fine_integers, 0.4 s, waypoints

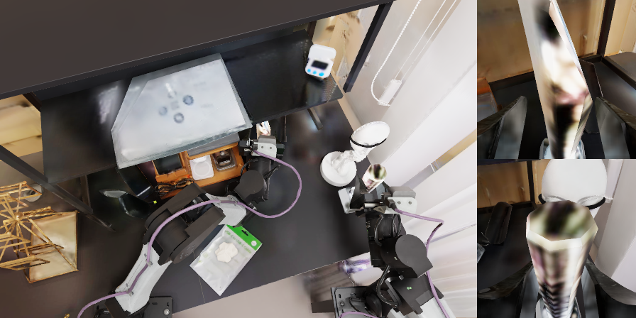R 258 -279 214, 99 -6 11, -6 -100 3, 39. L 446 -48 129, 97 -14 18, -14 -99 -1, 67. Camera -14 28 907, 44 -1 -90, -4 -100 -2
25766,-27883,21434,20570,-301,22843,3892,44592,-4763,12873,19403,-1513,23316,6670

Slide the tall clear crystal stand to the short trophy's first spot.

25499,-27615,24059,19867,-865,24217,0,44690,-4827,13185,19252,-1580,23407,6646
